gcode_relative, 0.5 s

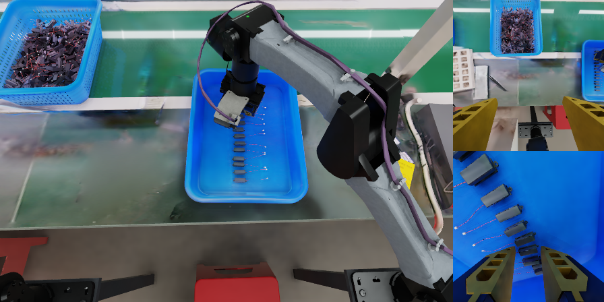R 423 -52 18, 1 1 -100, 45 89 2, 34. L 274 392 317, 50 -1 -87, 1 -100 2, 93. Camera 62 0 547, 41 -2 -91, -3 -100 1

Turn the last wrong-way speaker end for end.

T1 G91 G1 X2.4 Y1.7 Z35.4 A1.7 B-2.3 C-0.1 S51.9
